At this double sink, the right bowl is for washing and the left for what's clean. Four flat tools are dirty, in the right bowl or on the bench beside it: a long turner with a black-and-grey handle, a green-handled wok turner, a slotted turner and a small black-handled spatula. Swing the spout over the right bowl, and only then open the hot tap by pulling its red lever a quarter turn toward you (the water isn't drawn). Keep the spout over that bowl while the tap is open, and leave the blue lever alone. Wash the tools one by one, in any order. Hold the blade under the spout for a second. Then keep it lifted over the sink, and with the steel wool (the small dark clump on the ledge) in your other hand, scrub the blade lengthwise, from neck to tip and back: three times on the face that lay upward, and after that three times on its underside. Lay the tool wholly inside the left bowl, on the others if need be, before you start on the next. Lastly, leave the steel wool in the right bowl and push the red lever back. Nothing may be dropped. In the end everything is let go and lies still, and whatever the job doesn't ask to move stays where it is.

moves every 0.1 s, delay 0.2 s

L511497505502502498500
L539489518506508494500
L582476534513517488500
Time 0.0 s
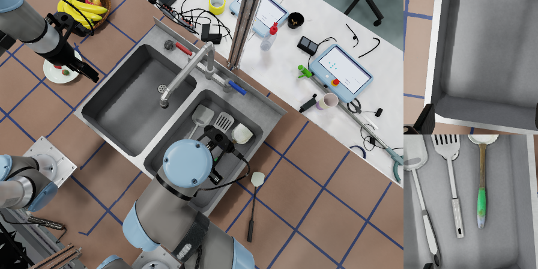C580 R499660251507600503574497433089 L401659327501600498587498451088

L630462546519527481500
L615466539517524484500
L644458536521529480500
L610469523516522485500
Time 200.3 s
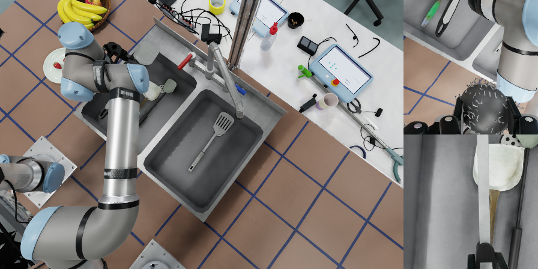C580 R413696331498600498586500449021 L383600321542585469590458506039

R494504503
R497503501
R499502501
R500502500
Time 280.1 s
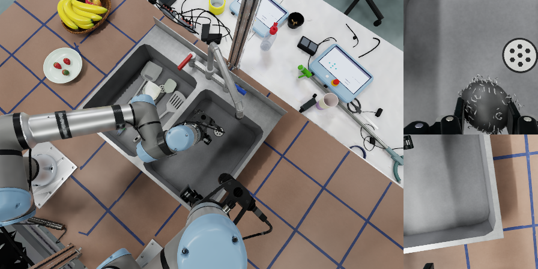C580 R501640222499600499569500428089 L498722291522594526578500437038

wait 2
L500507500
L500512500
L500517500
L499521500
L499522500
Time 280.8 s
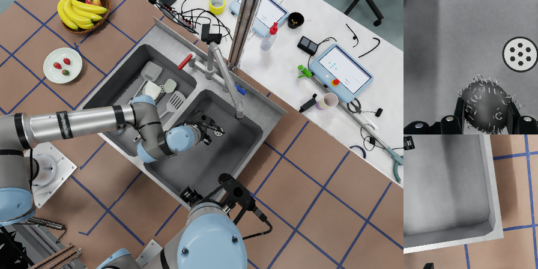C580 R501640222499600499569500428089 L498724291521594526578500438038

L499521500
L499519500
L499517500
L500516500
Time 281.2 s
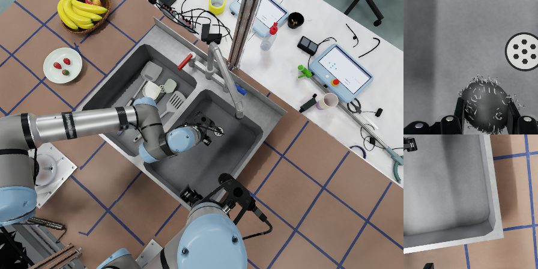C580 R501640222499600499569500428089 L498729291521594526578500438038

L500514500
L500513500
L500512500
L499511500
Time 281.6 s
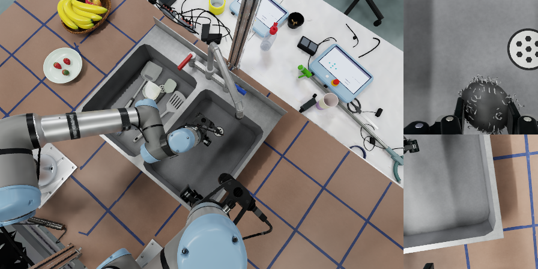C580 R501640222499600499569500428089 L498732291521594526578500438038

L499510500
L499509500
L499508500
L500507500
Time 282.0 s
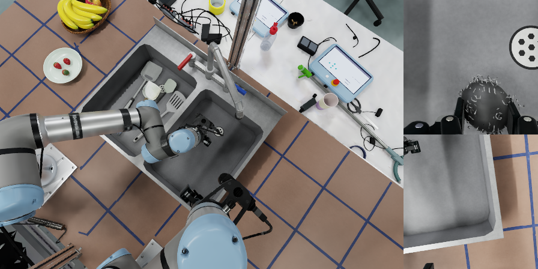C580 R501640222499600499569500428089 L498735291521594526578500438038

L500507500
L500506500
L499506500
L499505500
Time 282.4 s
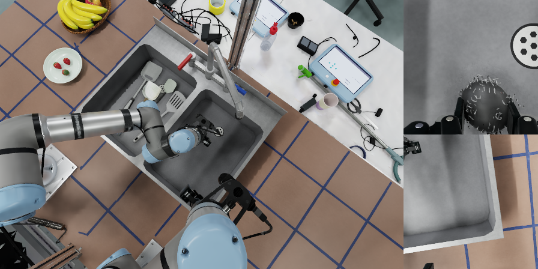C580 R501640222499600499569500428089 L498737291521594526578500438038

L499505500
L499505500
L500505500
L500505500
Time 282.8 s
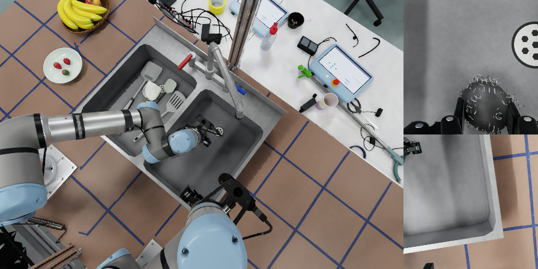C580 R501640222499600499569500428089 L498738291521594526578500438038

L500505500
L500504500
L500504500
L499504500
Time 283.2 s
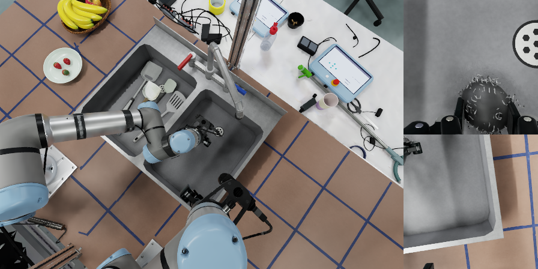C580 R501640222499600499569500428089 L498739291521594526578500438038

L499503500
L499503500
hold
hold
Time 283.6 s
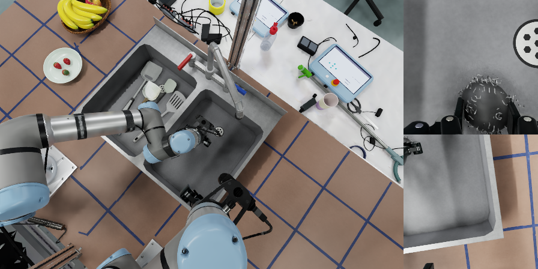C580 R501640222499600499569500428089 L498740291521594526578500438038

hold
hold
L500500500500500500528
L500499500500500500528
L500499500500500500528
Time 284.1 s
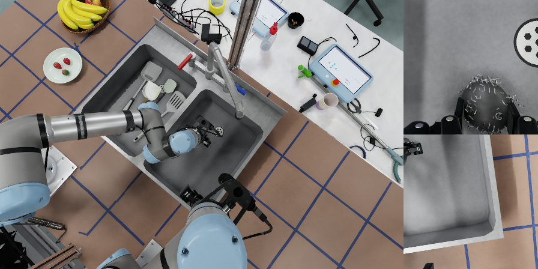C580 R501640222499600499569500428089 L498740291521594526578500438038

L500499500500500500528
L500499500500500500525
L500499500500500500509
L500475500
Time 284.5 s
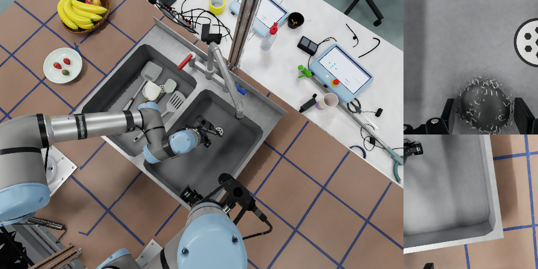C580 R501640222499600499569500428089 L498740291521594526578500438066

L500452500
L496433511
L493421523
L490420531502503499460
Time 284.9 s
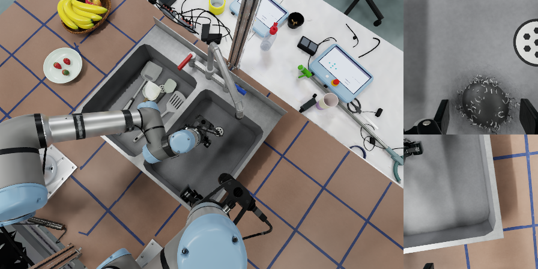C580 R501640222499600499569500428089 L498737291521594526578500438065

L488421537503506498460
L487426543504509497460
L487431548504511496490
L486438555504512495460
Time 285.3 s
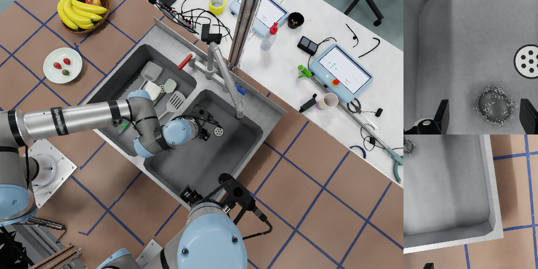C580 R501640222499600499569500428089 L495716298522594527576500435054

L485443560504512495461
L485448563504512495474
L485450565505512495474
L488462550504509496482
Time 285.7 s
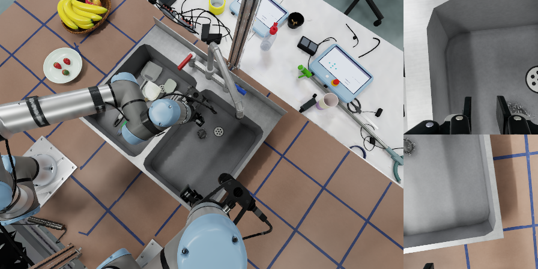C580 R501640222499600499569500428089 L492702311528592527569500428017

L492472535503507497500
L496482521502504498500
L498489511
L499493506
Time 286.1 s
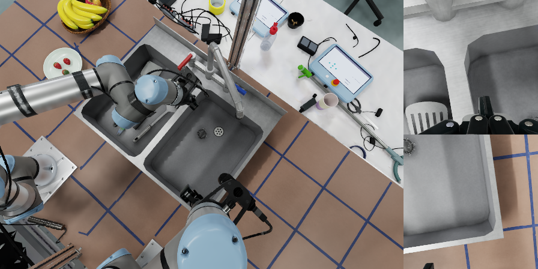C580 R501640222499600499569500428089 L490694322533590527564500423000

L500495504
L500495503
L500496502
L500496502
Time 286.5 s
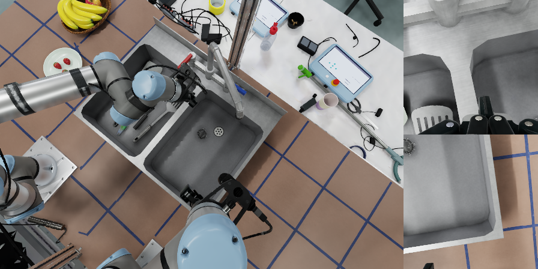C580 R501640222499600499569500428089 L489693323533590528563500422000

L501496502
L501496501
L501496501
L501496501
L500497501
L500497501
L500497501
L500498501
L500498501
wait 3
L498503529500501499500
L490512583502504498500
L485516610502506497500
L486518598502505498500
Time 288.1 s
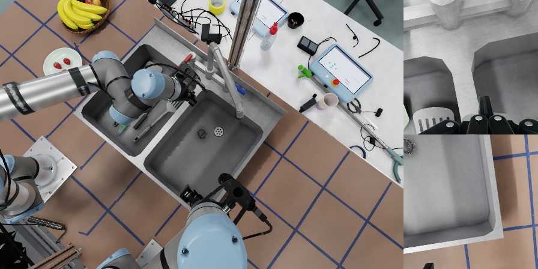C580 R501640222499600499569500428089 L489692325534590528563500422000

L488513570502504498500
L493509540
L496506520
L498505510
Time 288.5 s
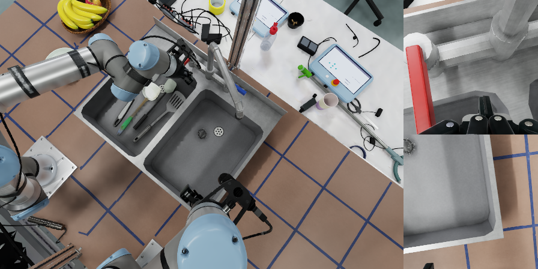C580 R501640222499600499569500428089 L486695349537588528560500420000

L499504504
L500504502
L500503501
L500503500
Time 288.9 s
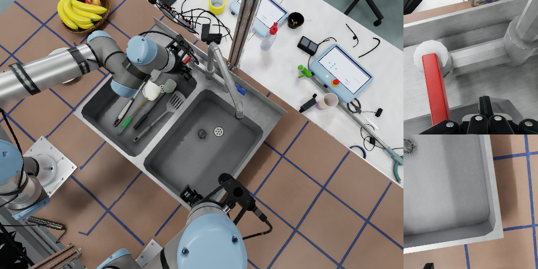C580 R501640222499600499569500428089 L486696351538588528559500419000

L500502500
L500502499
L500502499
L500502499
L500502499
L500502499
L500502499
L500502499
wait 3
L496500503
L491500507
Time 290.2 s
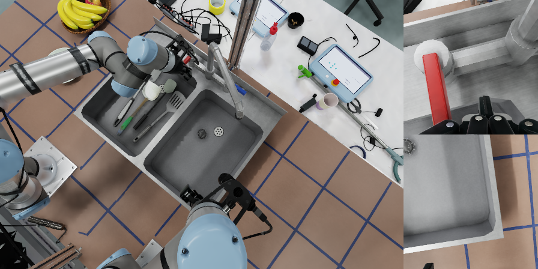C580 R501640222499600499569500428089 L486697352538588528559500419000

L489500509
L485498511
L483496510
L482495510
L481495511
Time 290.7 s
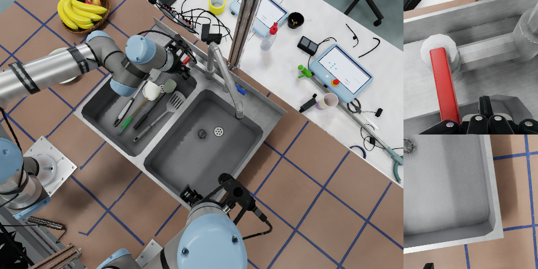C580 R501640222499600499569500428089 L483698353537589528559500419000

L481496513500497500500
L481496515500493500500
L481496517500490500500
L482496519500487500500
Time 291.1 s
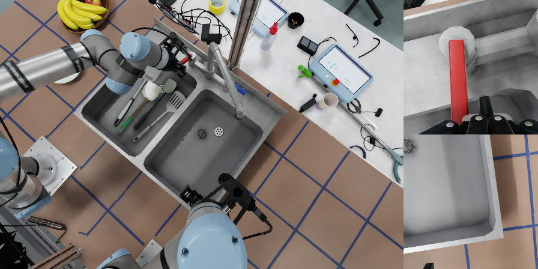C580 R501640222499600499569500428089 L479698356537589528560500420000

L486496516500489499500
L488496517501489499500
L489496517501489499500
L491496516501491499500
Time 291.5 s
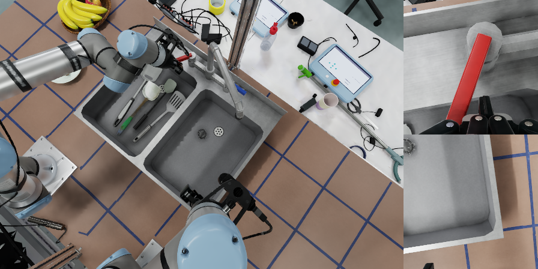C580 R501640222499600499569500428089 L475698359534589531567500426000

L492496517501491500500
L494496517500491500500
L495497517500491500500
L496498516500492500500
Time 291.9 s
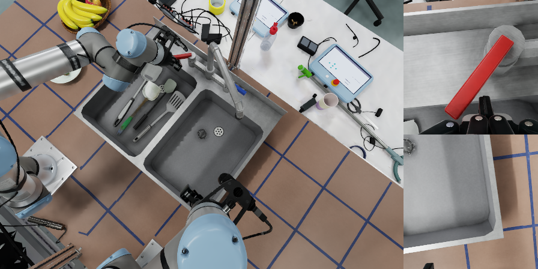C580 R501640222499600499569500428089 L473697362532588534572500431000

L497498515500494500500
L498498514500496500500
L498498513
L499498513
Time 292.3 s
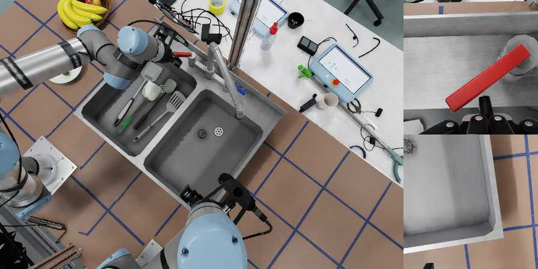C580 R501640222499600499569500428089 L472697366530589535576500436000

L499498512
L499498511
L499498509
L500498508
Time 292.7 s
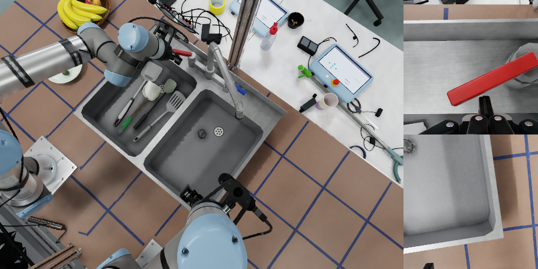C580 R501640222499600499569500428089 L472697369529589536577500437000

L500498508
L500498507
L500498507
L500498507
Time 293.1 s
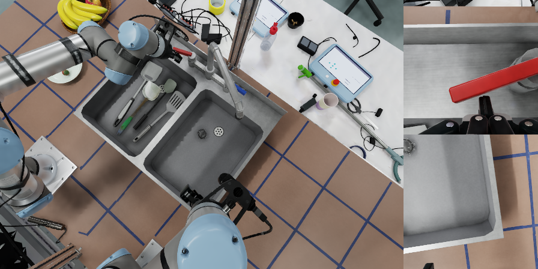C580 R501640222499600499569500428089 L472697370529589536577500437000

L501498506
L501498506
L501498506
L501498506
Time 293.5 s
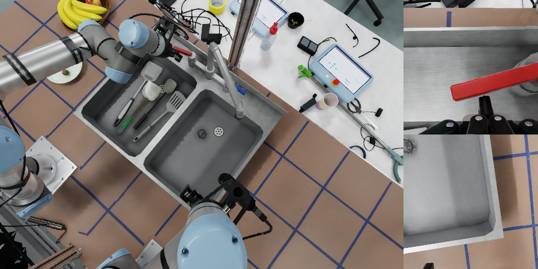C580 R501640222499600499569500428089 L472697371529589536578500437000

L501498506
L500498506
L500498506
L500498506
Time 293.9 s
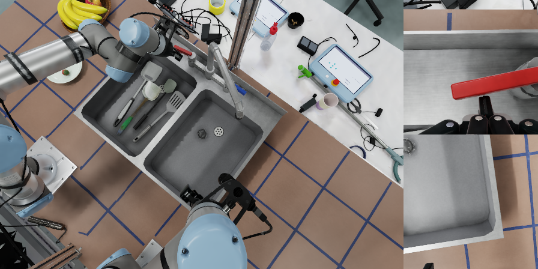C580 R501640222499600499569500428089 L473697372529589536577500437000

L500498506
L500498505
L500498504
L500498503
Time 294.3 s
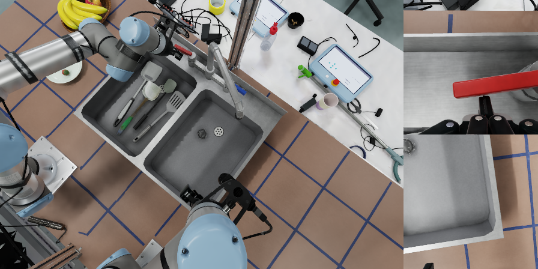C580 R501640222499600499569500428089 L473697373529589536578500437000

L500498502
L500498502
L500498501
hold
hold
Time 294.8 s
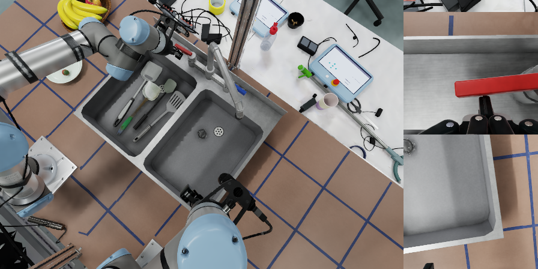C580 R501640222499600499569500428089 L473697374529589536577500437000

hold
L500500501
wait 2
L501500502
hold
L501501502
hold
L501501502
hold
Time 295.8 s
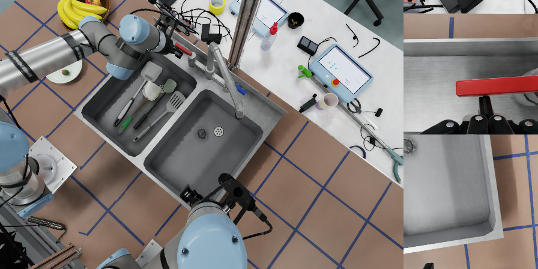C580 R501640222499600499569500428089 L473696374529589536577500437000

hold
L501500502
hold
hold
L500500502
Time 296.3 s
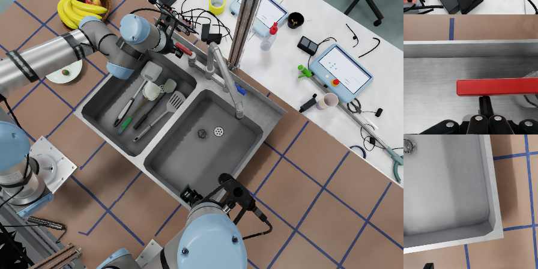C580 R501640222499600499569500428089 L473697375529589536577500437000

hold
L500500502
L500500500
hold
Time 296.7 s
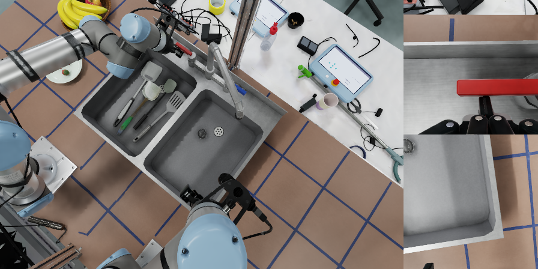C580 R501640222499600499569500428089 L473697375529589536577500437000

L499500499
L499500498
L498499498
L498499497
L498498497
L498497498
L493490490
